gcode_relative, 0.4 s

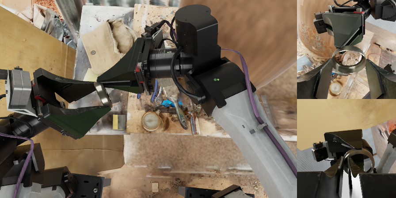R 226 97 358, -4 97 -24, -33 -24 -91, 8. L 193 110 342, 55 -81 20, -83 -48 29, 59. Camera 55 1 778, 32 2 -95, 11 -99 1

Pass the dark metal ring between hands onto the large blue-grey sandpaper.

T1 G91 G1 X1.2 Y-0.1 Z-1.2 A-0.6 B0.4 C-0.4 S0.0
T2 G91 G1 X-0.5 Y-0.1 Z0.9 A0.1 B-0.2 C0.0 S24.2
